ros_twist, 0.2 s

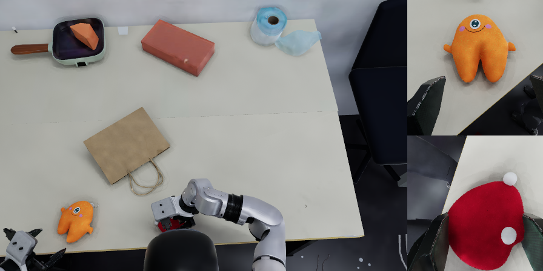R 208 50 29, -31 47 -83, 93 31 -17, 57. L 176 357 75, 63 -47 -62, -60 -80 0, 81. Camera 9 -31 983, 44 -2 -90, -6 -100 -1

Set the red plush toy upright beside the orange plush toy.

right_twist: {linear: {x: 0.011, y: -0.005, z: 0.126}, angular: {x: 0.38, y: 0.43, z: -0.21}}
right_gripper: {position: 0.016}
left_twist: {linear: {x: 0.023, y: -0.100, z: 0.056}, angular: {x: 0.03, y: -0.54, z: -0.26}}
left_gripper: {position: 0.082}
